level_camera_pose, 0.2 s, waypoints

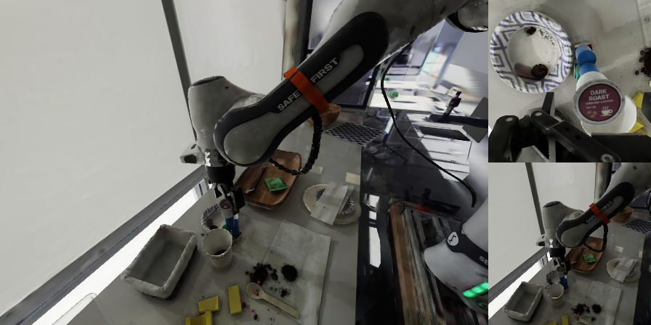R -74 390 356, 0 100 0, 63 0 -77, 88. Camera 579, -3 56 83, 100 6 0
R481597339500600500563500423088

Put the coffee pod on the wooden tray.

R482597339500600500563500423048
